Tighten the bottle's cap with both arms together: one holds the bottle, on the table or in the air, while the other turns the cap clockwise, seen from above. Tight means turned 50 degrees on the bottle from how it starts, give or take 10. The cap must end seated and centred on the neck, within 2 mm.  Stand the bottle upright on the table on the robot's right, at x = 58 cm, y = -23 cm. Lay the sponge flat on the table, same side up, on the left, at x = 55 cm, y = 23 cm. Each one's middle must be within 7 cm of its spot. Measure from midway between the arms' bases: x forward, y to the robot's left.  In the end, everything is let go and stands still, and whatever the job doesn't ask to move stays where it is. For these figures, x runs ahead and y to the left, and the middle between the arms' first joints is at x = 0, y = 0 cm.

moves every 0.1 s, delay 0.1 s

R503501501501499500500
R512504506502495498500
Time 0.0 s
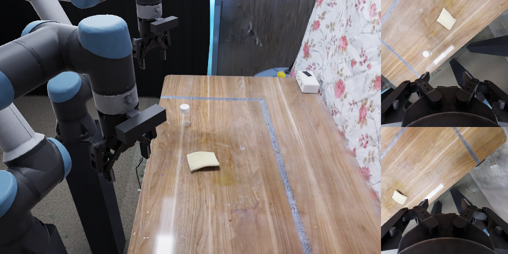C538 R474618365501600500434500425085 L474619490499600499433499426085

R525509512504489497500
R538514521506482495500
R549520530509477493500
R557524540510472491500
R562529550512468489500
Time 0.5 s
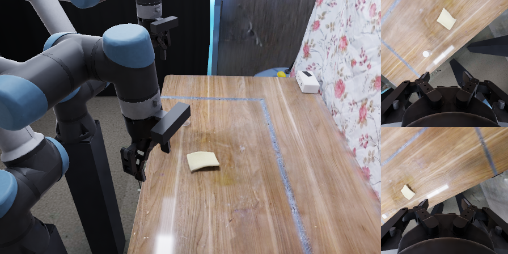C538 R492624376509599511457514411085 L474619490499600499433499426085

R564533561512463487500
R563537572514460485500
R558540582514458483500
R551543590515458482500
R541545597515457480500
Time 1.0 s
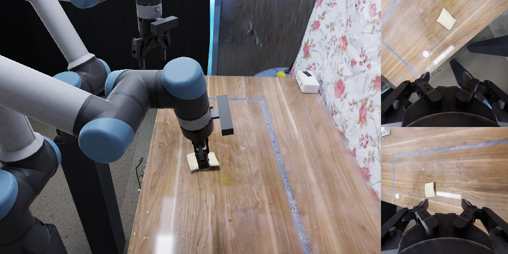C538 R520640409517590541523536410085 L474619490499600499433499426085

R529547602516457478500
R516547604516458477500
R502547602517460477500
R489546598517462477500
R478544592517464477500
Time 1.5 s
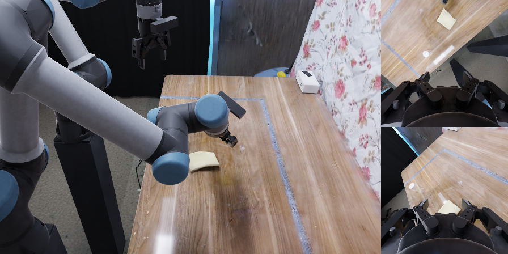C538 R526661455509570571583534456085 L474619490499600499433499426085

R470541584517467478500
R464538573516471480500
R460533562515475482500
R461528551514479485500
R465523539512483488500
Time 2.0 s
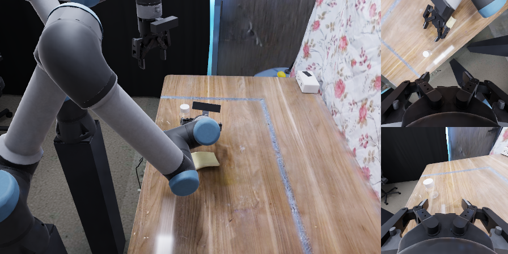C538 R511676487492549587600509504085 L474619490499600499433499426085

R472518528509488491500
R481511516505493494500
R491506507502497498500
R496504501
R498503500
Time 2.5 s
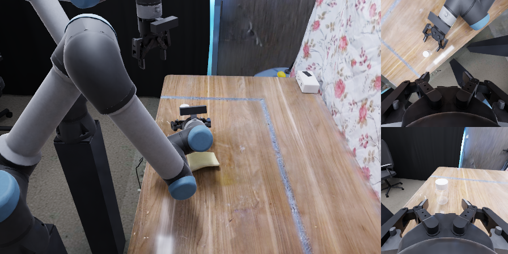C538 R504681495486542590599499515085 L474619490499600499433499426085

R498503500
R498502500
R498502500
R498502500
R498502500
R498502500
R498502500
R498501500
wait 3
L505505500
L519519502
L536540506
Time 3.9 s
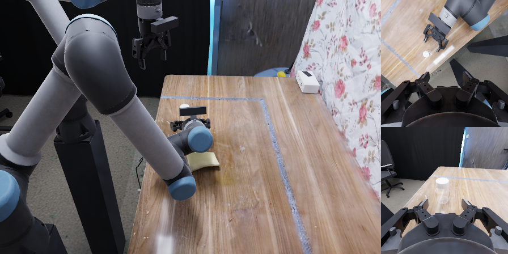C538 R503681494486542590599500516085 L476621490500600499433499426085

L548560514500499500500
L550573522
L545578529501498500500
L535575531
L523564529
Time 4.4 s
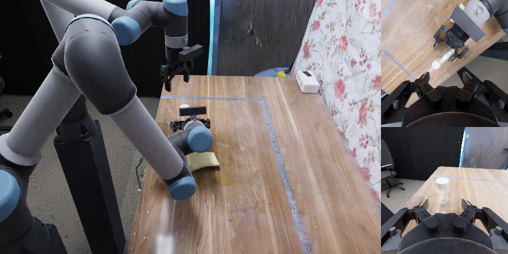C538 R503681495486542590599500516085 L497652500500600500434500425085

L512543521
L504520510
L500505503
hold
hold
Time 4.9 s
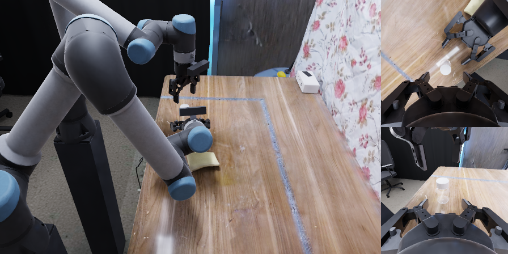C538 R503681495486542590599500516085 L500662505500600500434500425085

hold
R498502506 L499501500500499500477
R496503511 L499501500500499500477
R494505515 L500500500500499500480
R496504511 L500500500500500500495
R497506511
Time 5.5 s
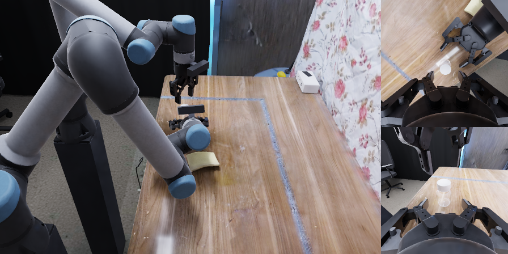C538 R501682499486542590599500516085 L500663505500600500435500424062

R498507512 L500500501
R498509514
R499507511
R499507511
R499507512
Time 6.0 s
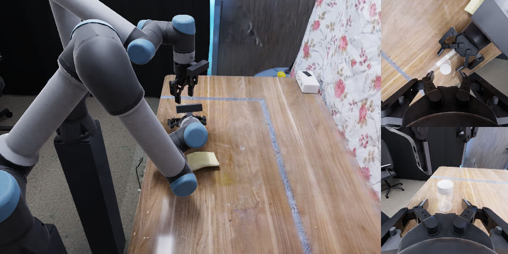C538 R500684504486542590599500516085 L499663506500600500435500424062

R499508512
R500506509 L501500500
R500505507
R501504505500500500460
R501503502500500500460
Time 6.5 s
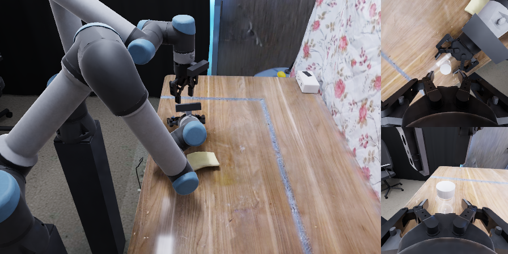C538 R499686508486542590599500516084 L499663506500600500435500424062

R501502500500500500460
R501502500500500500460
R501502500500500500460
R501502500500500500460
R501502500500500500460
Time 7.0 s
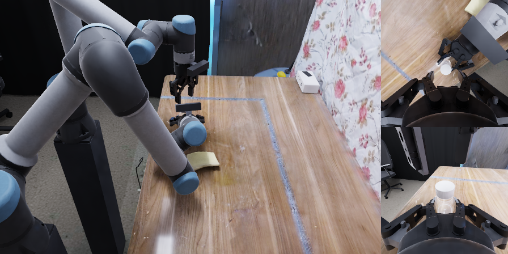C538 R499686508485542590599500516043 L500663506500600500435500424062

R501502500499500500460
hold
hold
hold
hold
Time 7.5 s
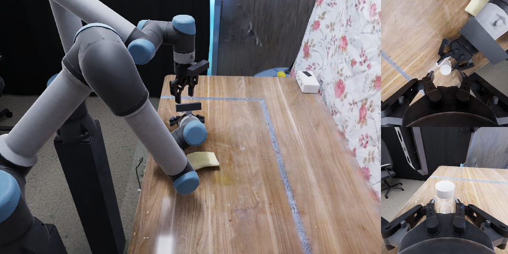C538 R499686508485542589599500516043 L500663506500600500435500424062

R501497499
R501493499
R501493499
R501493499
R501492499
R501490500
R501490500
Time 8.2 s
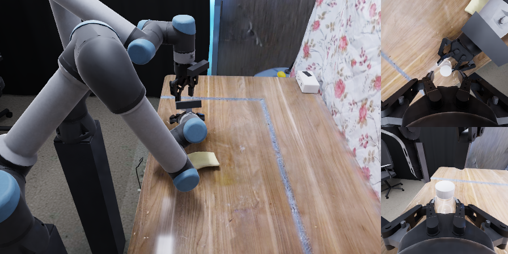C538 R499683508485543589599500516043 L500663506500600500435500424062

R501491499
R501491499
R501492499
R501493499
R501493499
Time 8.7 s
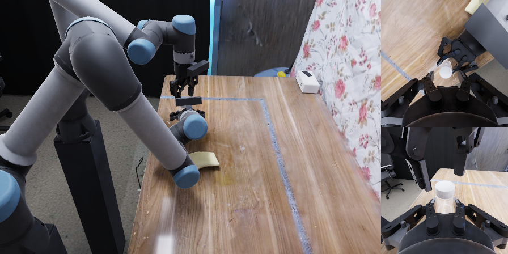C538 R499680508485543589599500516043 L500663506500600500435500424062

R501494499
R501494499
R501495499
R501495499
R501496499
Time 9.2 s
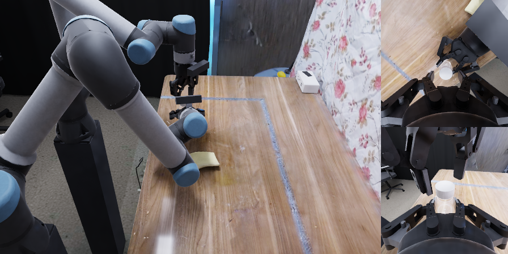C538 R499678508485543589599500516043 L500663506500600500435500424062

R501496499
R501496499
R501495499
R501495499
R501495499
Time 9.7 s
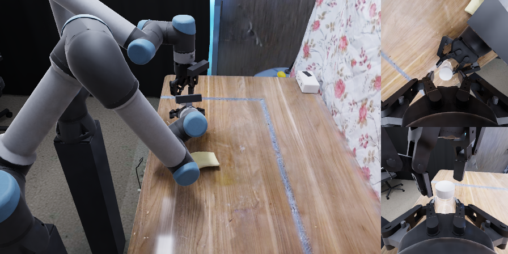C538 R499677508485543589599500516043 L500663506500600500435500424062

R501495499
R500495499
R500495499
R501495499
R501496500
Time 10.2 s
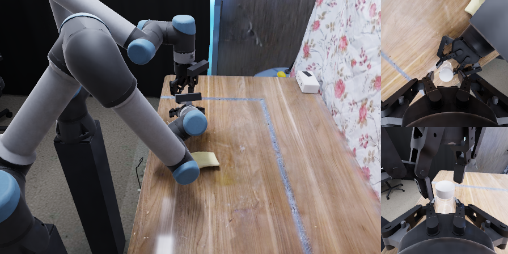C538 R499676508485543589599500516043 L500663506500600500435500424062

R501497500
R501498500
R501498499
R501498499
R501498499
R502498500
R502498500
R501498500
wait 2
L499500501500500500488
L499500501500500500488
L499500501500500500484
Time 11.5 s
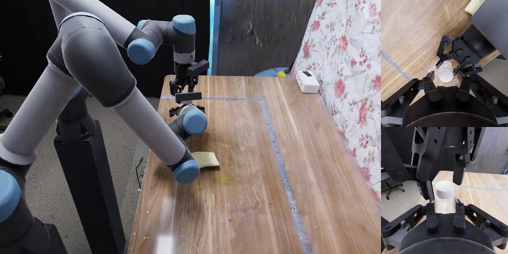C538 R499676508485543589599500516043 L500663506500600500435500424050

L499499500500500500494
L499499500500500500491
hold
L500499500500500500493
hold
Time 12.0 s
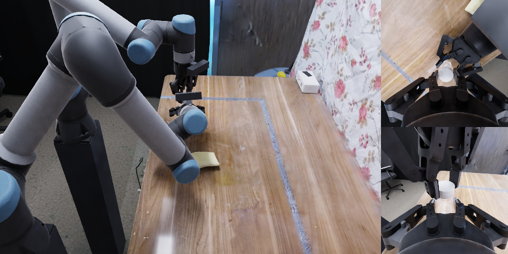C538 R499675508485543589599500516043 L499663506500600500435500424040

L500499500500500500492
L499499500500500500495
L500499500500500500464
L500499500500500500466
L500500500500500500466
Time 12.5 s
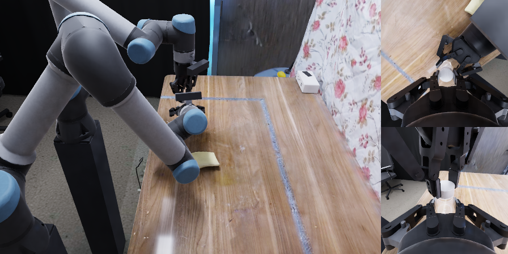C538 R499675508485543589599500516043 L500662506500600500435500424034

L499500500500500500466
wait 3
L499500500500508500490
L500500500500516500490
L500500500500530500490
L500501500500538500490
L500501500500544500490
